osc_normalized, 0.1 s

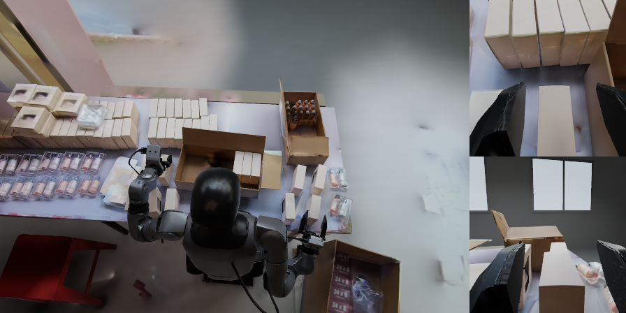R 105 -320 124, 91 -17 38, -18 -98 0, 57. L 298 266 130, 85 -2 -53, -2 -100 0, 55. Camera -167 -37 1058, 46 2 -89, 7 -100 1

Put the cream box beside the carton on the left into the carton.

[0.000, 0.000, 0.000, 0.000, 0.000, 0.000, -0.40, 0.000, 0.000, 0.003, 0.000, 0.000, 0.000, -0.41]
